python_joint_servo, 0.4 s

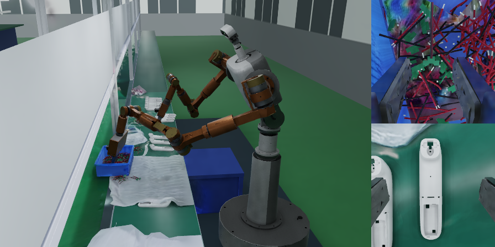R joints 153 -71 -93 -116 15 127 37, 626 -332 117, 38 -9 -92, -21 -98 1, 57. L joints -6 87 -36 -50 -44 84 -40, 862 119 69, 24 -5 -97, -23 -97 0, 26. Base. Camera 627 1772 868, -8 -94 -34, -100 8 0
right.servo_j([2.666, -1.246, -1.619, -2.030, 0.263, 2.216, 0.639])
right.gripper.move(0.057)
left.servo_j([-0.112, 1.514, -0.634, -0.868, -0.761, 1.464, -0.694])
left.gripper.move(0.026)
base.move(0.000, 0.000, 0.000)

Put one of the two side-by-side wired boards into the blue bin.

right.gripper.move(0.056)
left.servo_j([-0.105, 1.438, -0.679, -1.089, -0.798, 1.650, -0.744])
left.gripper.move(0.025)
